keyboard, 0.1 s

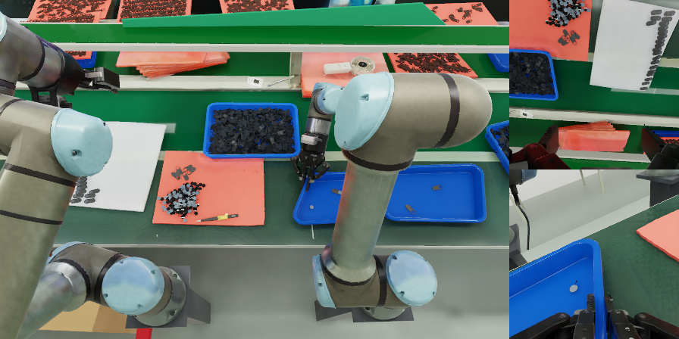R 161 912 431, -19 59 -78, -89 24 39, 12. L -344 507 468, -1 87 49, -100 2 -5, 87. Camera 943, 0 88 47, 100 0 0

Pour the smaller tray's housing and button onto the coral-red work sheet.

R> r7 x12
